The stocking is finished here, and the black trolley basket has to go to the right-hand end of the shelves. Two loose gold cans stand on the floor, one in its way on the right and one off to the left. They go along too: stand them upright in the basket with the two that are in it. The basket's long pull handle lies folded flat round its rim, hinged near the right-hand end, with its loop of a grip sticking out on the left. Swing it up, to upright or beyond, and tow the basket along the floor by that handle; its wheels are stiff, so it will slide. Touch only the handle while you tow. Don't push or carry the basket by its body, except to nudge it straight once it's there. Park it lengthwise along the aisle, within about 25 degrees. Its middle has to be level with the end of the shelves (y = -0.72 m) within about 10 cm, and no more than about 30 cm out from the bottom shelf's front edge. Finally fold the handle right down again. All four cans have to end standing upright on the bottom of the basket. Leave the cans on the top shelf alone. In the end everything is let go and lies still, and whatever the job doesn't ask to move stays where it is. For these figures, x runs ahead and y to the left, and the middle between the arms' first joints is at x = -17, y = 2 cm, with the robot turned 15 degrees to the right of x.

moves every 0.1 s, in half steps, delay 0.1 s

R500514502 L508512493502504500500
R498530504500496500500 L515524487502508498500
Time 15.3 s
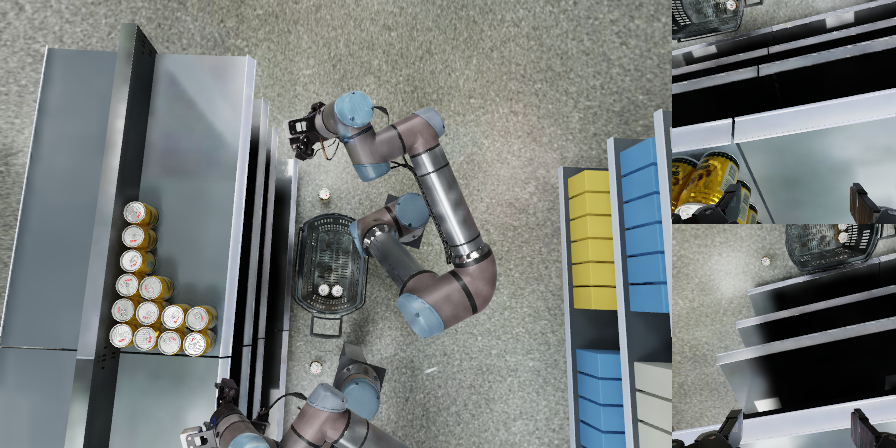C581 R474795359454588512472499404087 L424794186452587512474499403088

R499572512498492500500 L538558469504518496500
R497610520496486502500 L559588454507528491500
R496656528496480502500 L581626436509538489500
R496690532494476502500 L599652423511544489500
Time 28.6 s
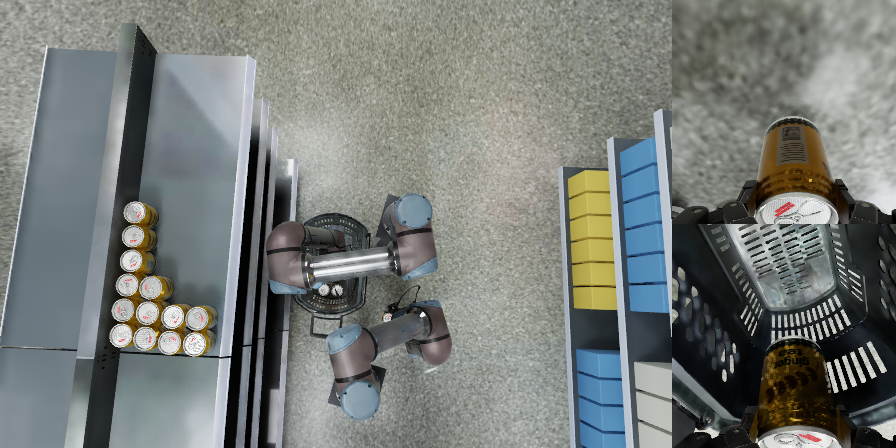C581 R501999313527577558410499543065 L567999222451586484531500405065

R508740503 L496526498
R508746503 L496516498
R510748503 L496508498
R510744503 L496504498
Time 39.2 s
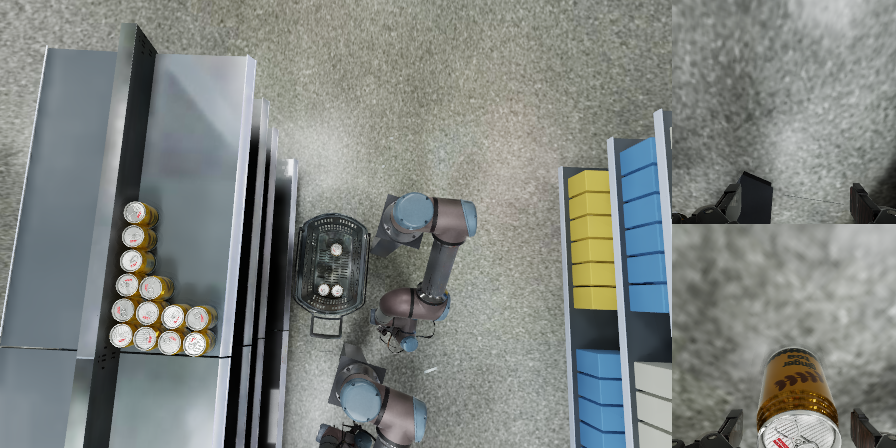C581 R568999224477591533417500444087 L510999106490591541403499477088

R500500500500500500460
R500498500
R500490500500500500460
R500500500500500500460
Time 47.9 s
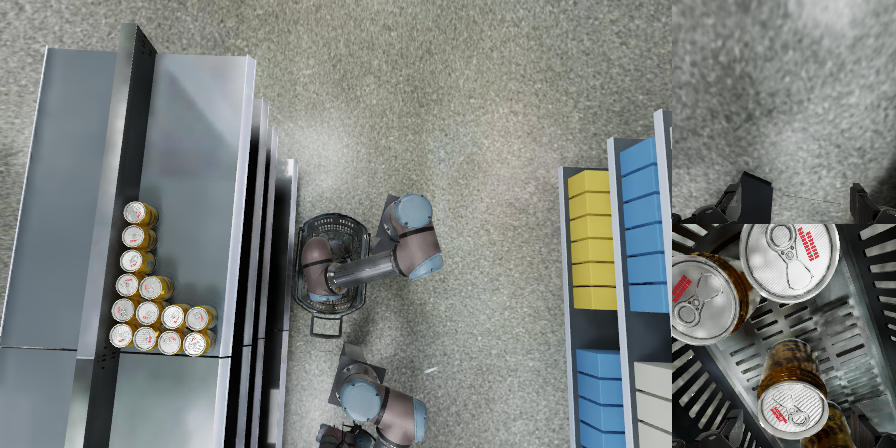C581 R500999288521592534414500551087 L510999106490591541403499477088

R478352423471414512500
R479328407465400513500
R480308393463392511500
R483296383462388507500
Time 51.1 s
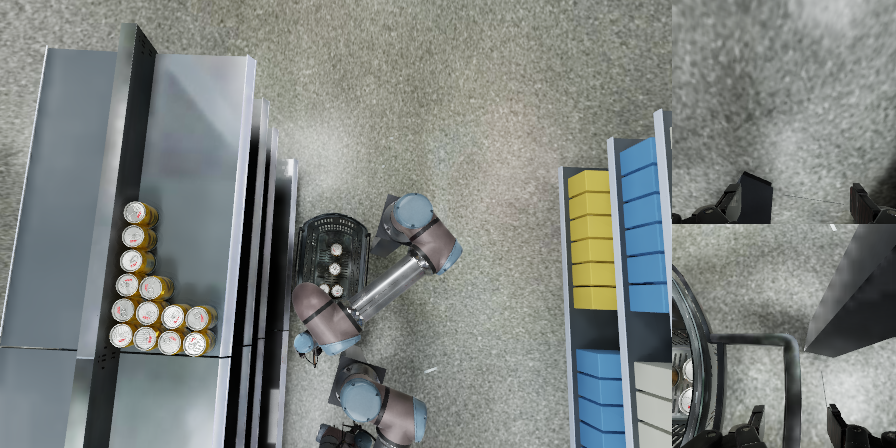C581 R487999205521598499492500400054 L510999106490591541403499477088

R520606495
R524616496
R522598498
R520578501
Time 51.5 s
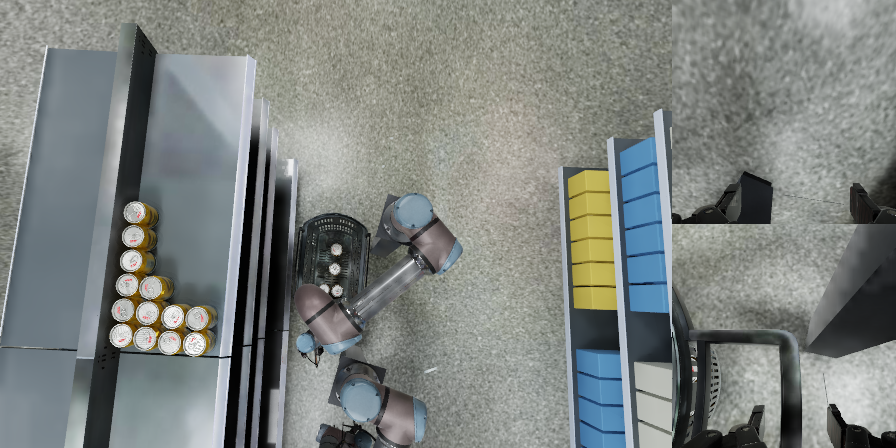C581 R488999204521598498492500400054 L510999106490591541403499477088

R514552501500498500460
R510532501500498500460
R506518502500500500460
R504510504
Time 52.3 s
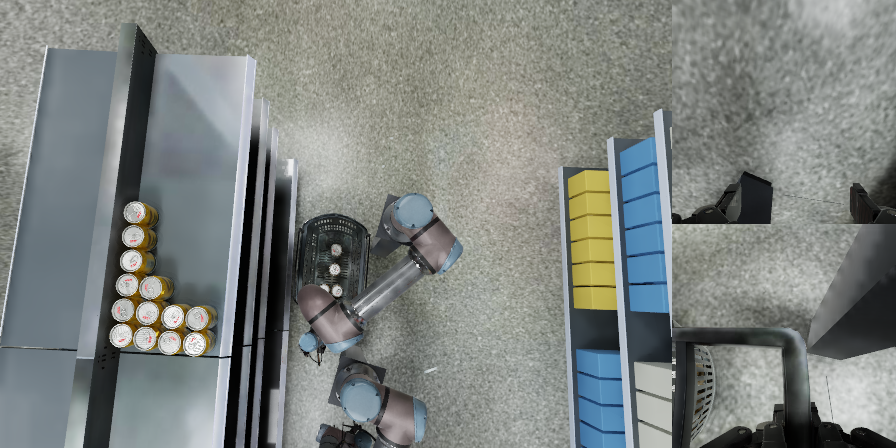C581 R490999204520598498493500400021 L510999106490591541403499477088

R502502502500500500479
R502500504
R502500504
R502500504
R502500504
R502500504
R502500504
R502486502
R502470502
R504426502
R504386502502498498490
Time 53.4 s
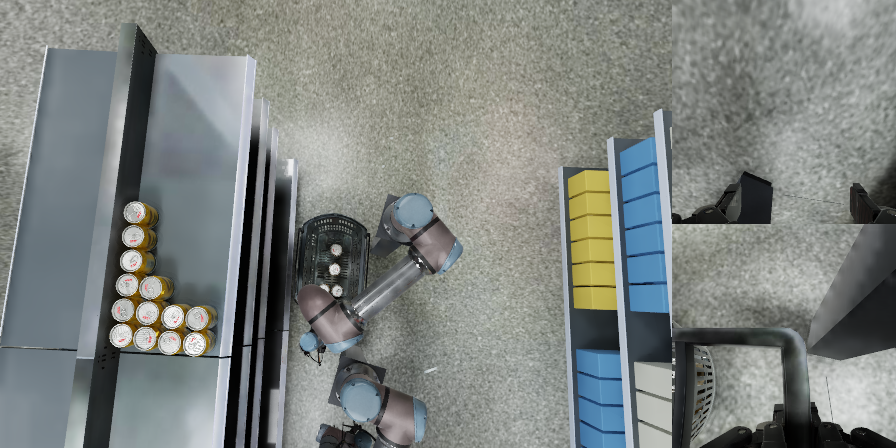C581 R491999204520598498493500400021 L510999106490591541403499477088

R511338507500496500490
R517304515500494500490
R528282528500490500490
R537270539500488500490
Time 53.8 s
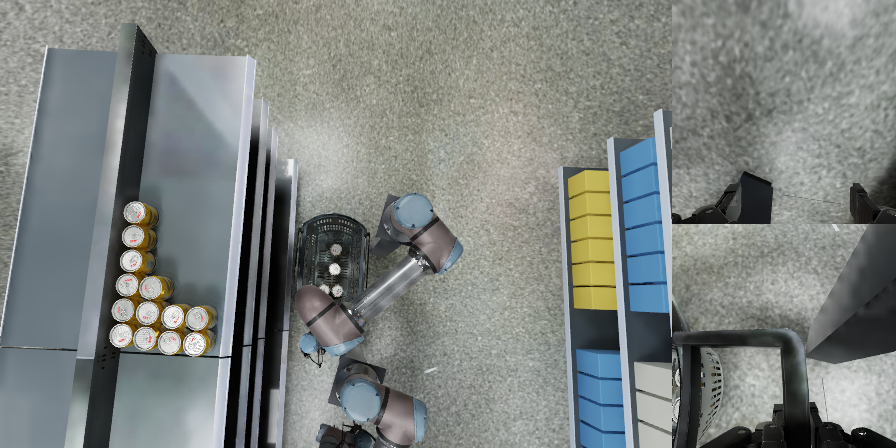C581 R491999204521598498493500400022 L510999106490591541403499477088

R542268555502484500490
R547268567502484500490
R546272583502482500490
R543276595500482500490
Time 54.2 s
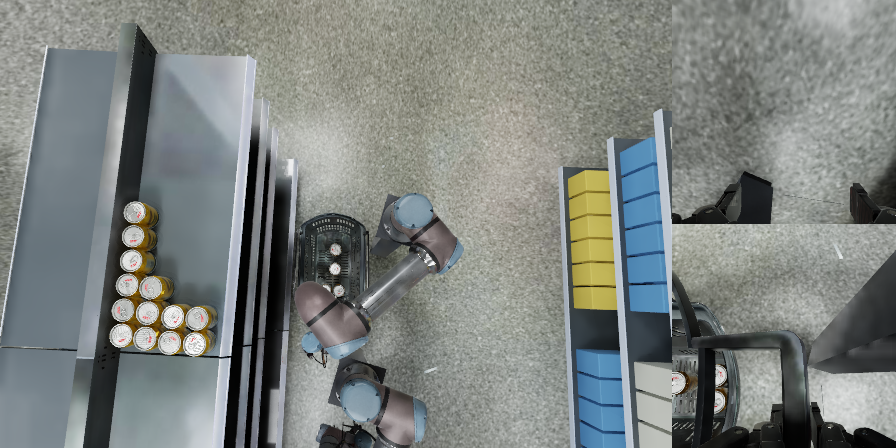C581 R496998210521598500500500400025 L510999106490591541403499477088

R538284611502482500490
R533290624502484500490
R524298641504486502490
R517304651508488501490
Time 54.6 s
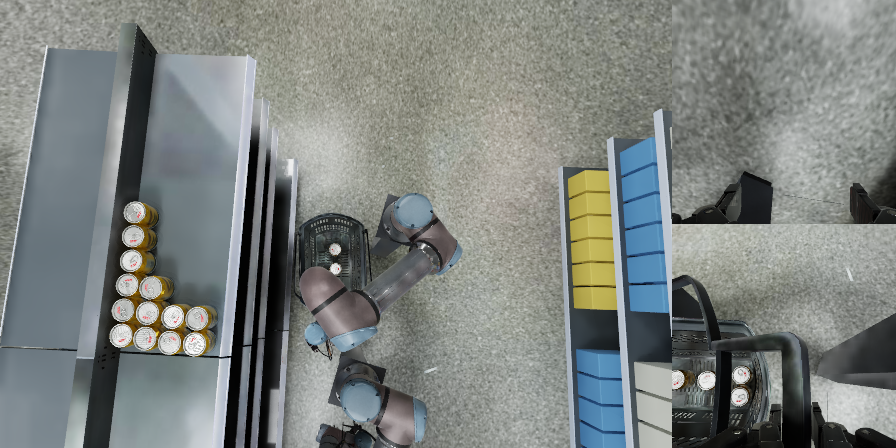C581 R500971222521598501507500400026 L510999106490591541403499477088

R506314664510490501514
R499324675512492501506
R492336687516494501506
R488346695516496501506
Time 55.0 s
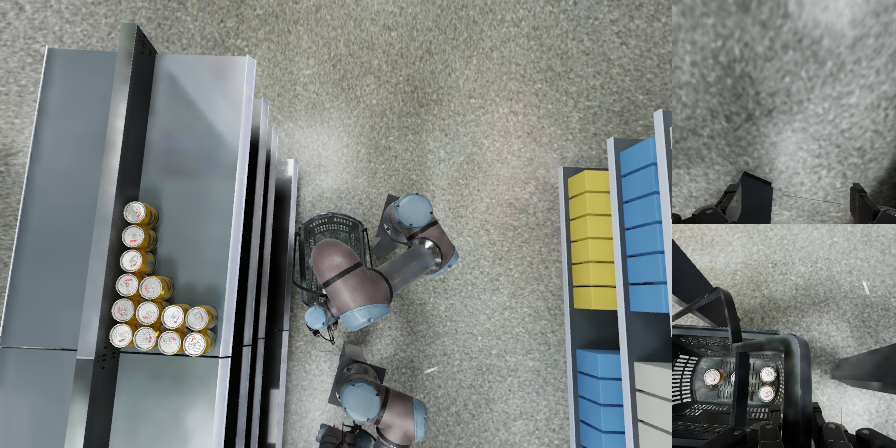C581 R501949240520598506511503401029 L510999106490591541403499477088

R487358702518496501500
R485370710518496501500
R484384718518496501500
R484396724518496501500
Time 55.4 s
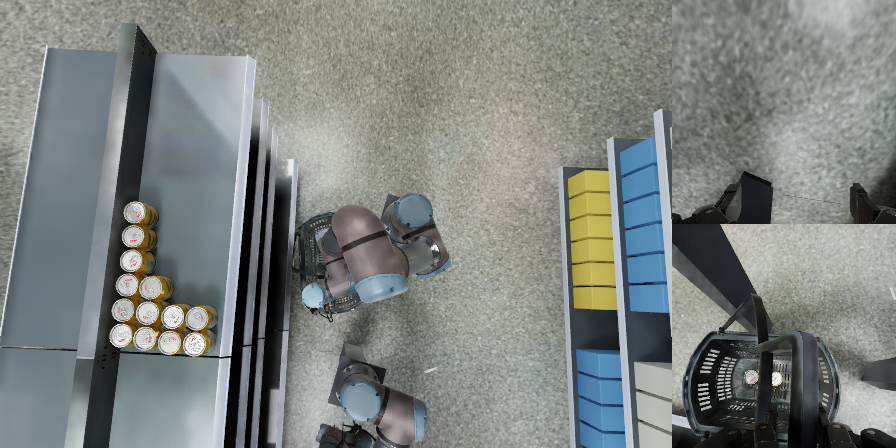C581 R498931264519597513513510401032 L510999106490591541403499477088

R483412730516496501500
R483424734514498501500
R483440736512498501500
R484452740510498501500
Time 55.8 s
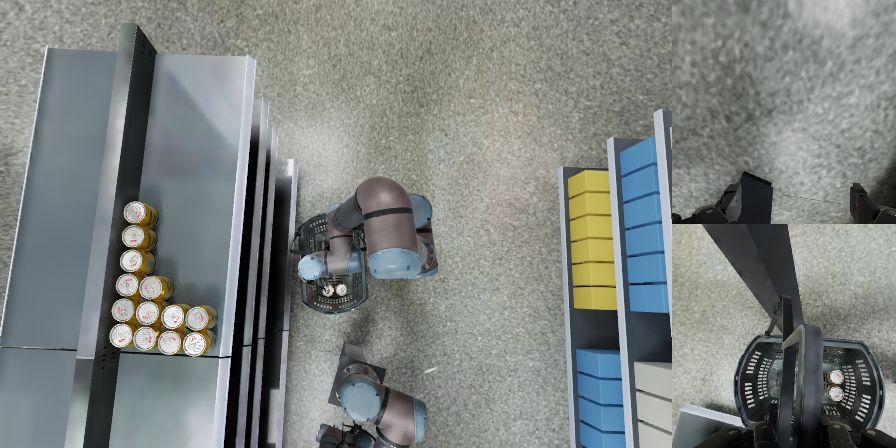C581 R495920291518596519515517403032 L510999106490591541403499477088

R484468740506498500500
R484478742
R484494742
R484506744
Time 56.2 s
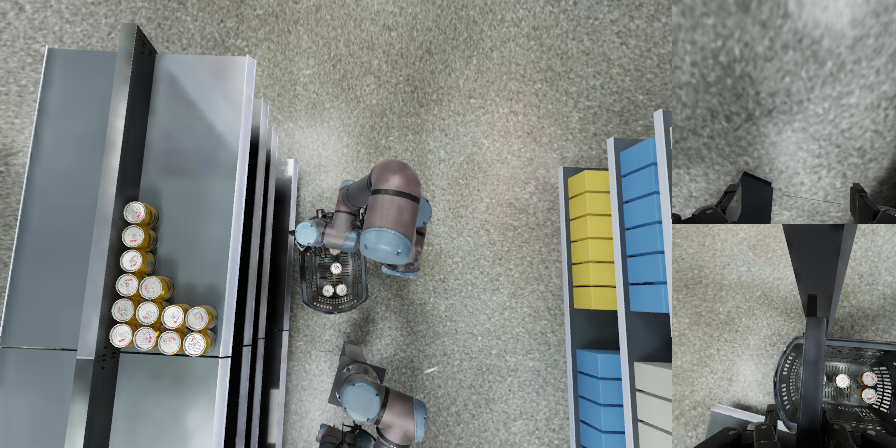C581 R492916320518596522515520403032 L510999106490591541403499477088

R484522742502500500467
R484534742502500500467
R484548740502502500467
R483558736
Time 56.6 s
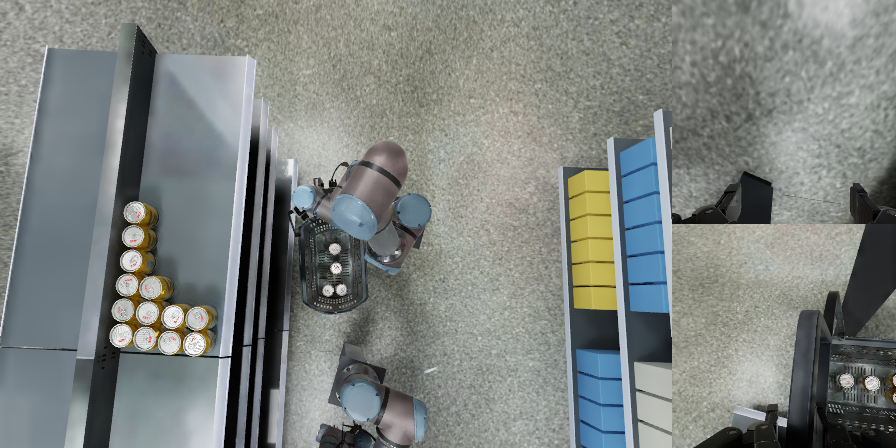C581 R489918348518596523515520403028 L510999106490591541403499477088

R483572734500502500476
R485582730500500500476
R489580731500502500475
R493576733
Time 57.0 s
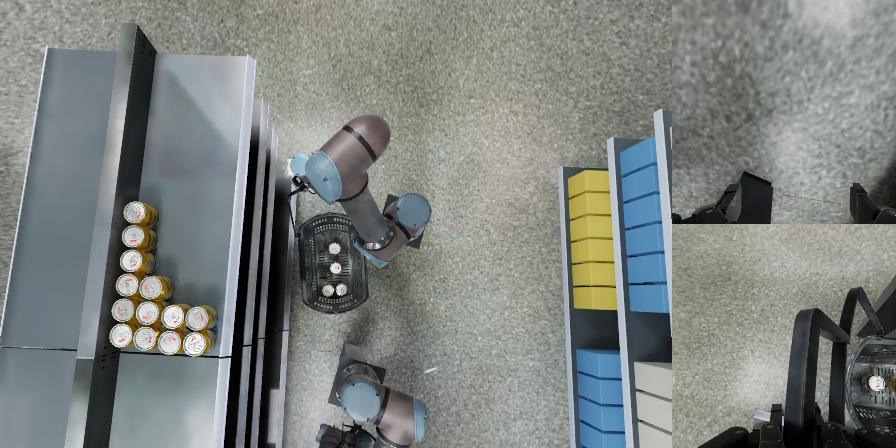C581 R486926376518596522515520403025 L510999106490591541403499477088

R502556739502506500490
R508538742502508500490
R516522743502508500490
R520510745502510500490
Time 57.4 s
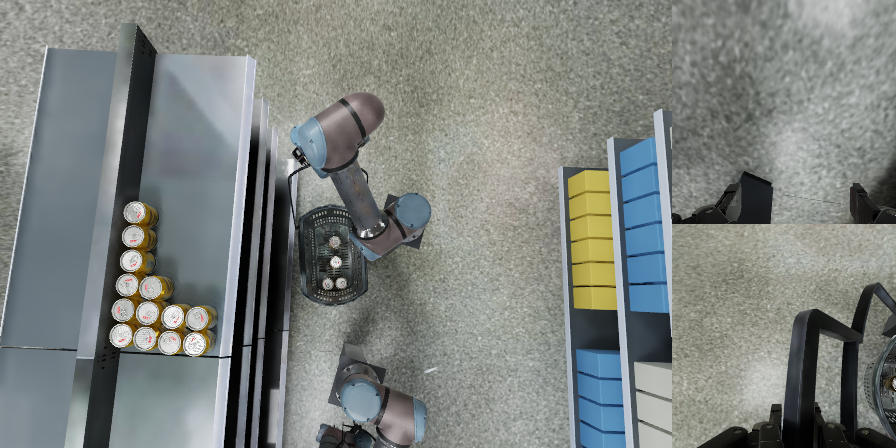C581 R485933400518596522514520403026 L510999106490591541403499477088

R522504745500510500490
R522500747500508500490
R522498747500508500490
R522498745500508500490
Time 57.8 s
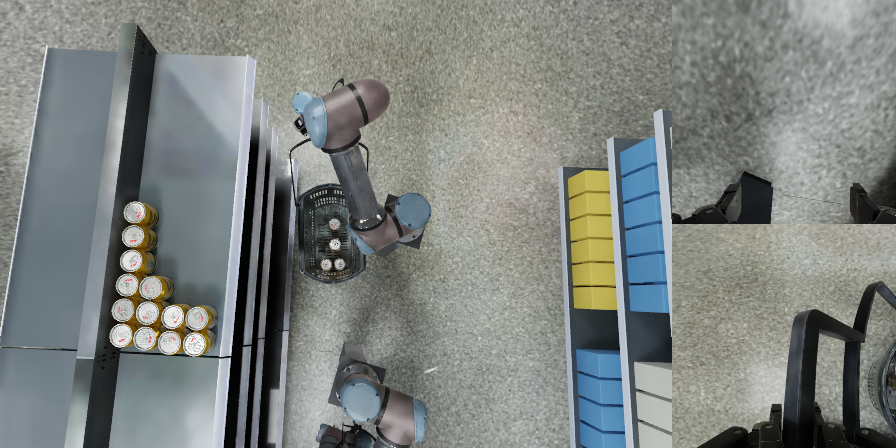C581 R487935433519596521509520402026 L510999106490591541403499477088

R522496745502506500490
R522496745502506500490
R520496745
R520494745500506500490
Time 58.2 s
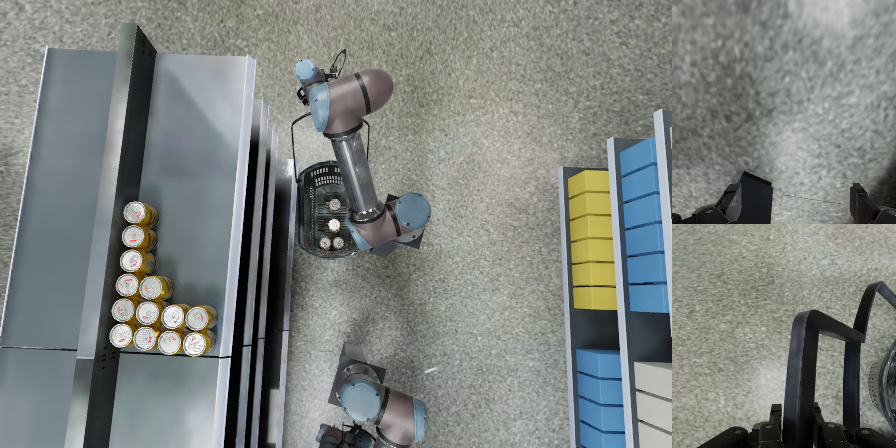C581 R489935462520596521507520402026 L510999106490591541403499477088

R518494747
R516494745
R514494746
R512494746
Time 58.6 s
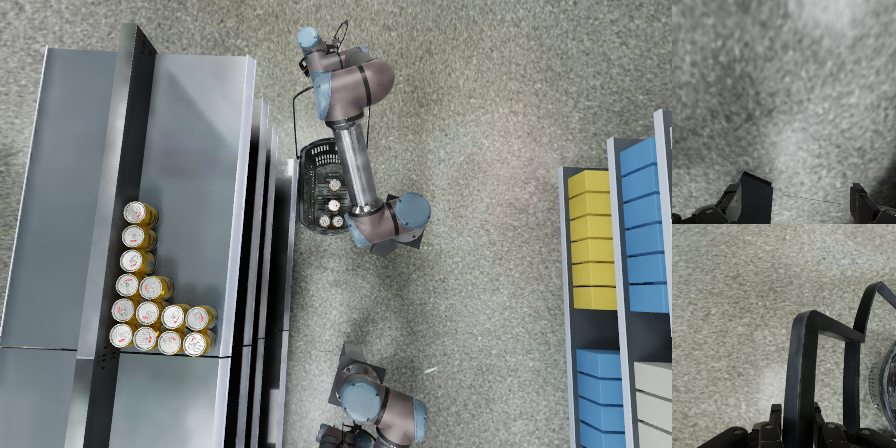C581 R491935492520596520505520402026 L510999106490591541403499477088

R510494738
R509494732
R507494702
R505494674
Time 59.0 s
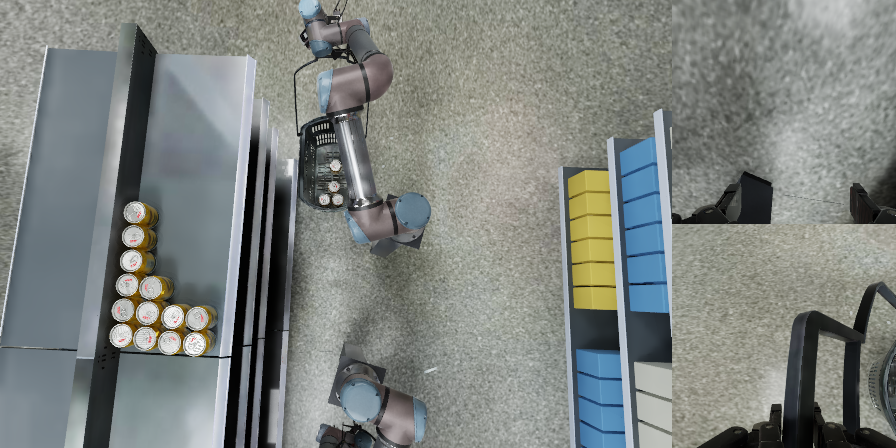C581 R491935521520596520505520402026 L510999106490591541403499477088

R505494628
R505496592
R504496556
R504496532
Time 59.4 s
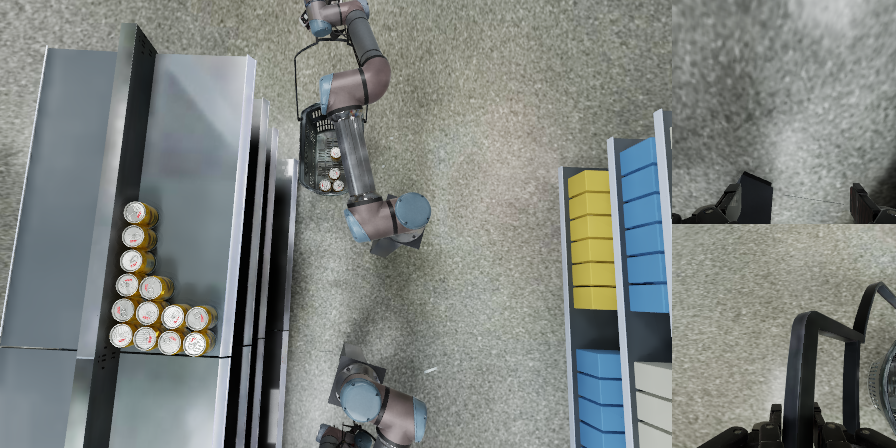C581 R491935538520596520505520402026 L510999106490591541403499477088

R505494518
R505494510
R504494506
R504494506
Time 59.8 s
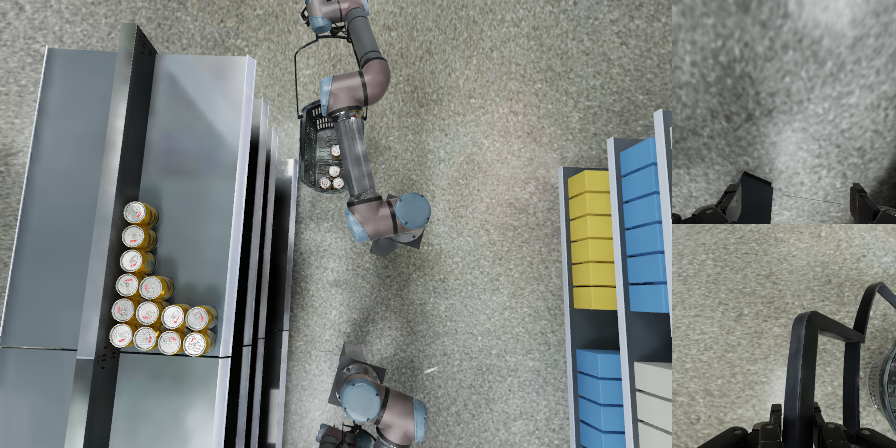C581 R491935541520596520505520402026 L510999106490591541403499477088

R504494504
R504496504
hold
hold
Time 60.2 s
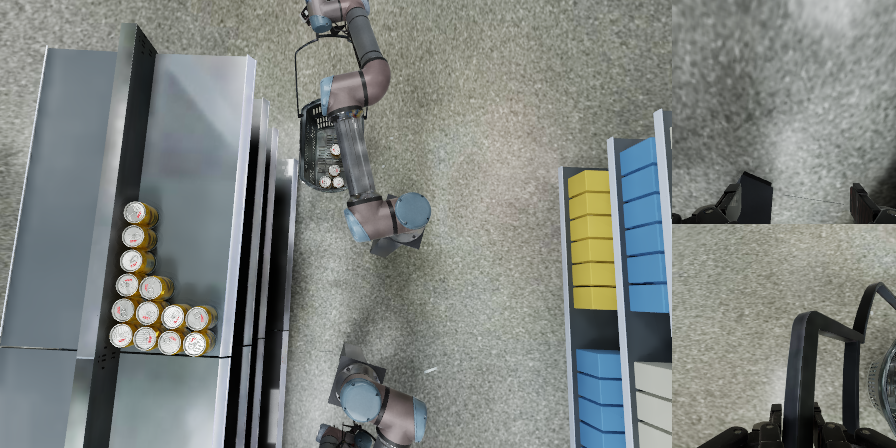C581 R492935541520596520504520402026 L510999106490591541403499477088

hold
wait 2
R499496490500500500514
R499490484500500500507
R499472454500500500507
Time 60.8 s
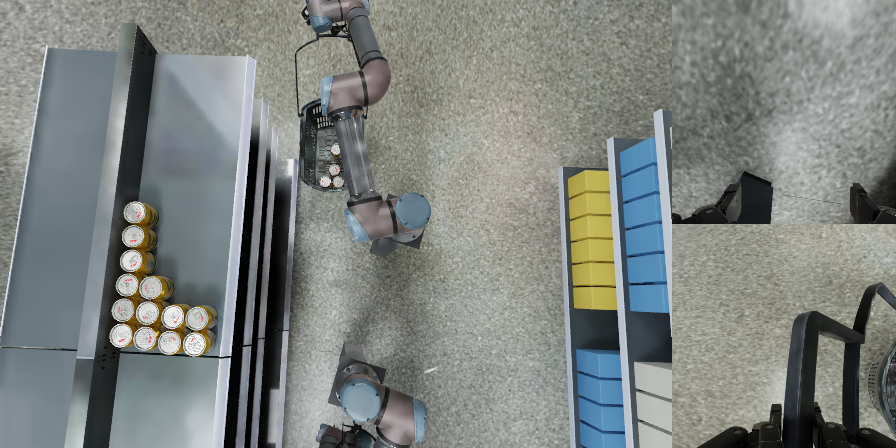C581 R492935541520596521504520402026 L510999106490591541403499477088

R499456428500500500507
R501436382
R502424341
R508418307500502500500
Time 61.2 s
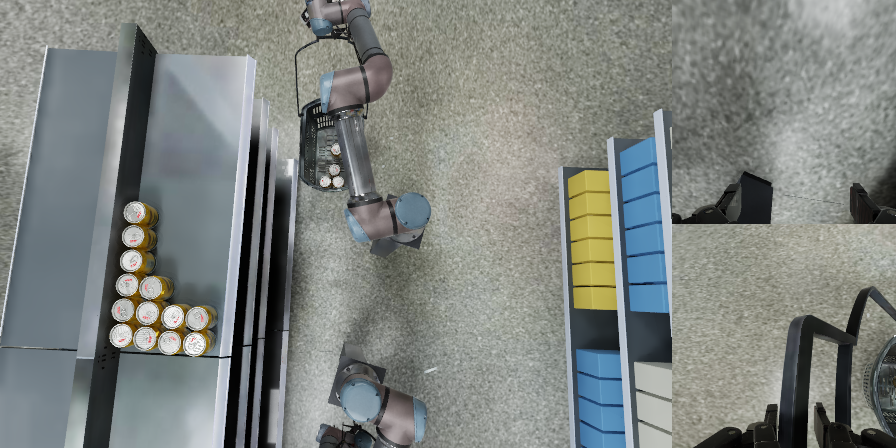C581 R493929534520596521505521402033 L510999106490591541403499477088

R510418285
R511426269
R508432259498504500500
R506448253
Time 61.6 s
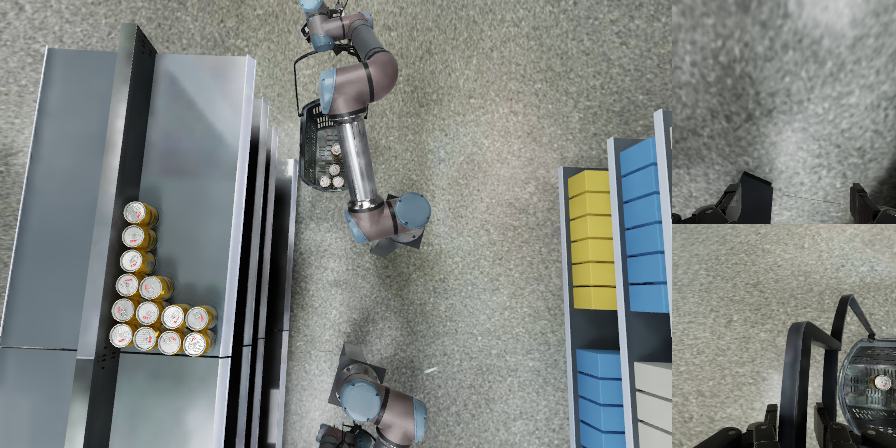C581 R494919511521596521504521402033 L510999106490591541403499477088

R502460249
R499476247
R497490246
R495506246
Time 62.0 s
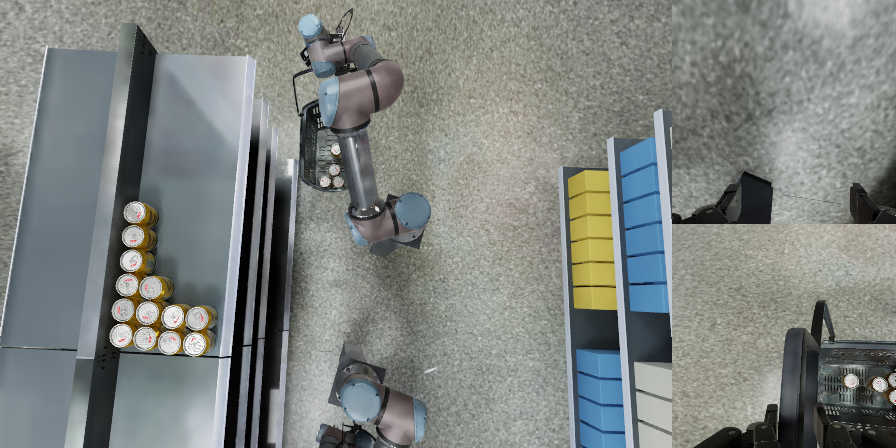C581 R494914482521596521503520402033 L510999106490591541403499477088

R495520248
R496536250
R496550252
R496566256
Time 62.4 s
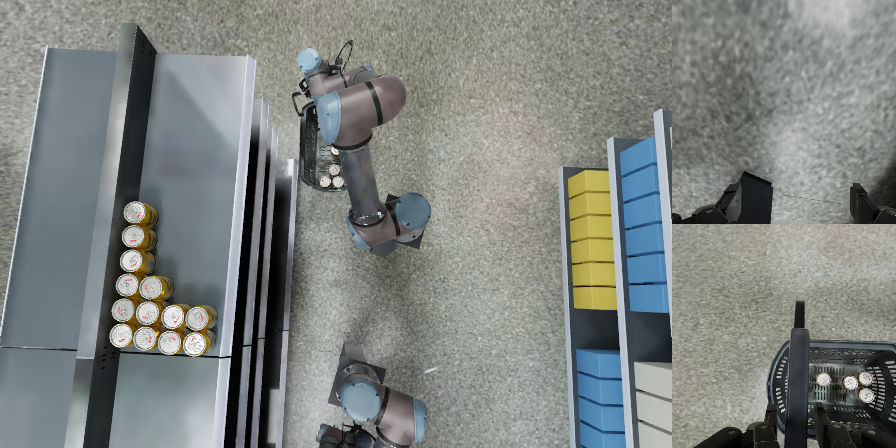C581 R494915456521596520503520402033 L510999106490591541403499477088

R496578260
R499592265
R499604271
R500620279
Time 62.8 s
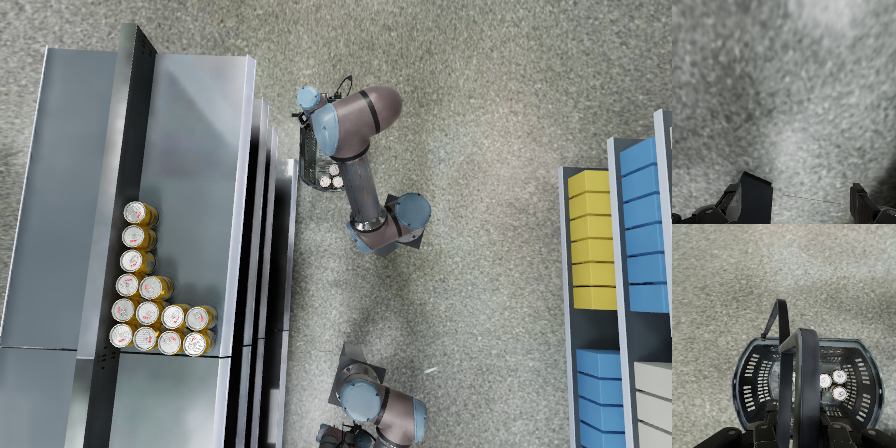C581 R493923428521596521502521402033 L510999106490591541403499477088

R500632283
R501646293500500500467
R501656301500500500467
R500668313500500500467
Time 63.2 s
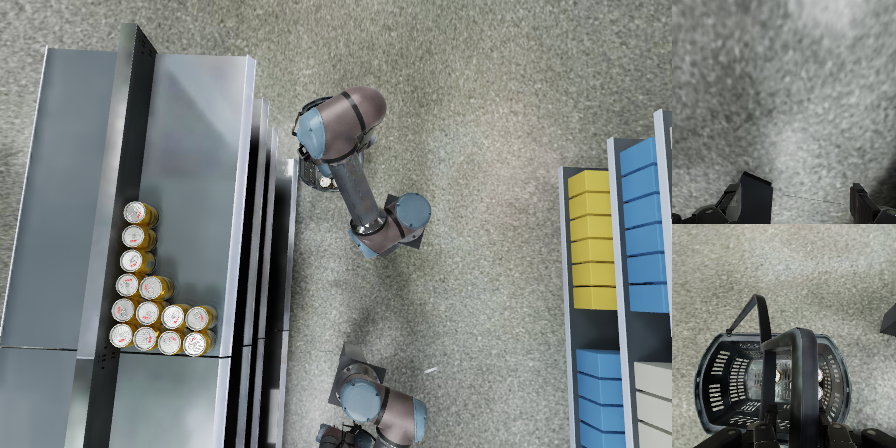C581 R492939399520596521502521402032 L510999106490591541403499477088

R501676321
R502688333498500498475
R504698343498500498474
R505708357498498498474
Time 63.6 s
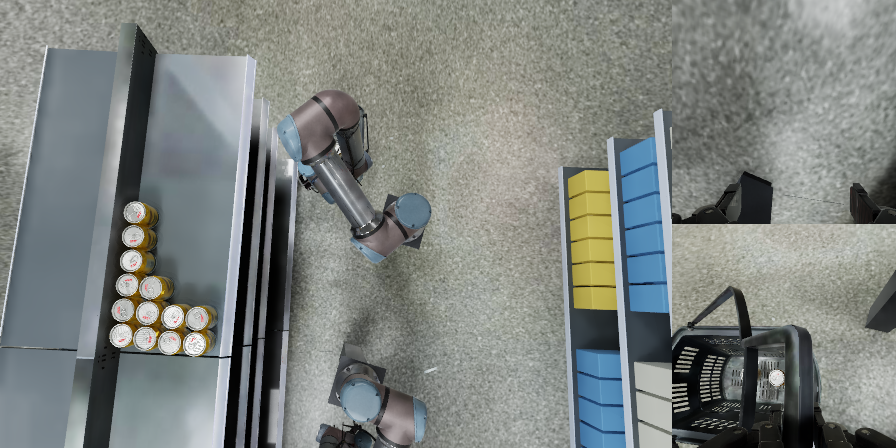C581 R492960379520596521502521402026 L510999106490591541403499477088

R504716369
R506724387
R507730399
R506736417
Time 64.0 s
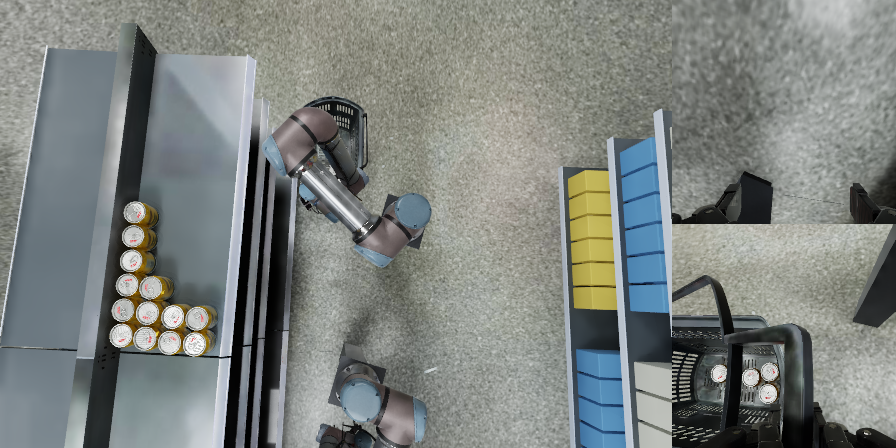C581 R492982365521595521503521402027 L510999106490591541403499477088

R507740431
R506738447
R507736459
R506706473
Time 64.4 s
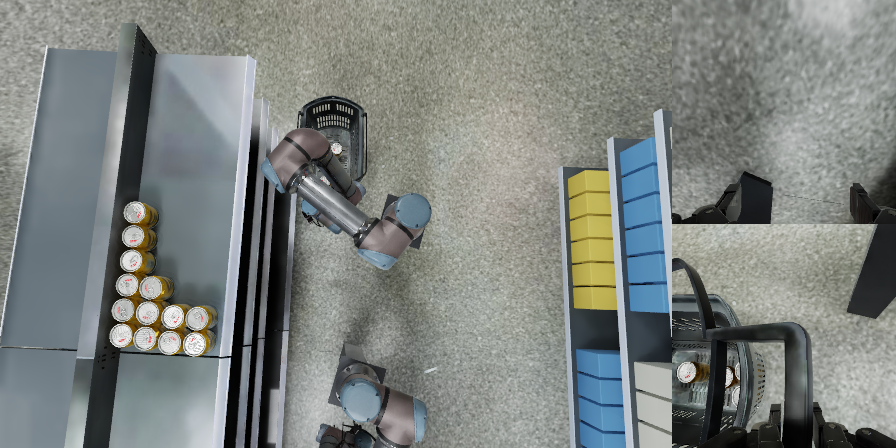C581 R492999356521595521503521402026 L510999106490591541403499477088

R507676481
R507630487
R505592492
R505558492
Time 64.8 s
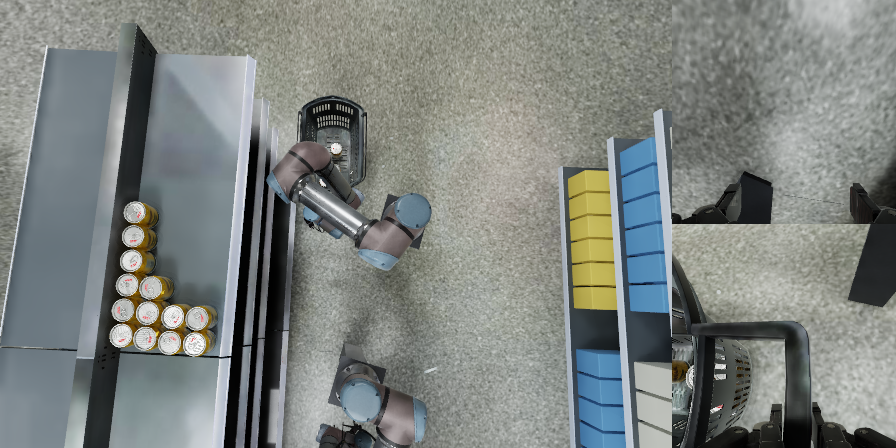C581 R492999354521595521503521402025 L510999106490591541403499477088

R505534492
R505520492
R505510492
R505506492
